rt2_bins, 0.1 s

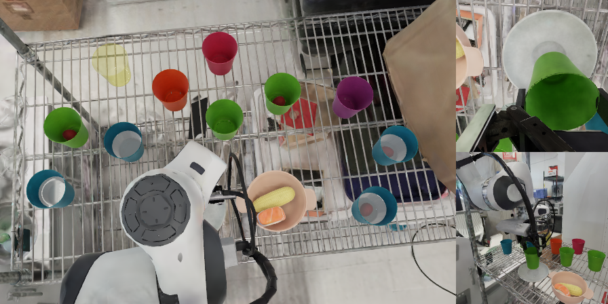R 646 65 108, 18 0 -98, -9 100 -1, 74. Camera 531 -2 855, 25 -2 -97, -8 -100 0

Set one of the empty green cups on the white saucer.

0 128 128 128 128 128 128 157
